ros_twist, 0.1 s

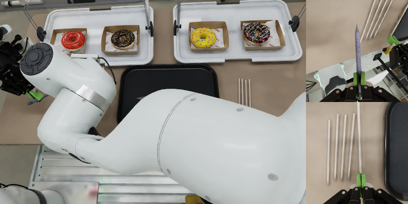R 300 231 53, 18 -2 -98, -3 -100 1, 3. L 304 398 125, -45 -50 -73, 21 -86 47, 9. Camera -6 2 712, 43 6 -90, 1 -100 -7

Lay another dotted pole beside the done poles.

right_twist: {linear: {x: 0.061, y: -0.174, z: 0.030}, angular: {x: -0.01, y: -0.03, z: 1.27}}
right_gripper: {position: 0.000}
left_twist: {linear: {x: 0.000, y: 0.000, z: 0.000}, angular: {x: 0.00, y: 0.00, z: 0.00}}
left_gripper: {position: 0.000}
